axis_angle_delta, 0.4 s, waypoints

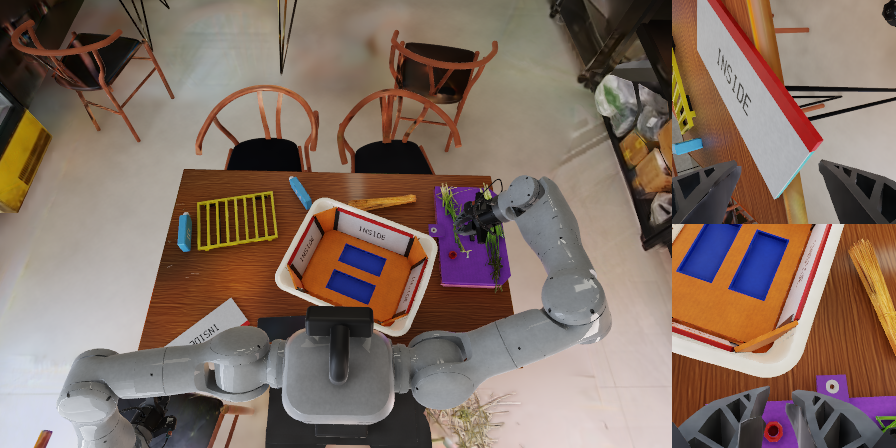R 422 -333 250, 10 50 -86, 99 -8 7, 16. L -8 502 48, 82 -9 -57, -55 17 -82, 45. Camera -129 -13 1305, 46 3 -89, 4 -100 -2

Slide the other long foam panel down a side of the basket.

right position: 0.0 0.0 0.0; rotation: 0.52 0.69 0.51 0.1; gripper: 1.6
left position: -0.4 -1.1 -4.3; rotation: -0.35 -0.90 0.24 21.8; gripper: 3.5
